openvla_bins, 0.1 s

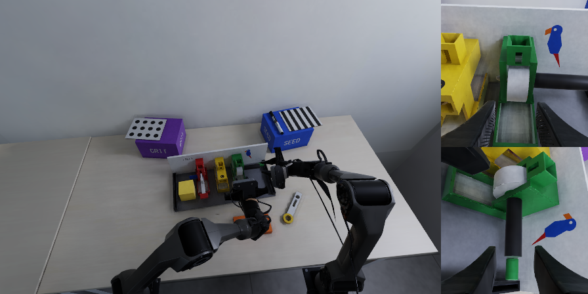R 181 83 917, -69 1 72, -14 -98 -12, 34. L 87 136 888, -14 -52 84, 99 -15 7, 38. Camera 874, -3 -62 -79

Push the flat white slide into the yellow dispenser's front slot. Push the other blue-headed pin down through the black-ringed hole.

128 128 128 128 128 128 89 127 127 127 128 129 129 98
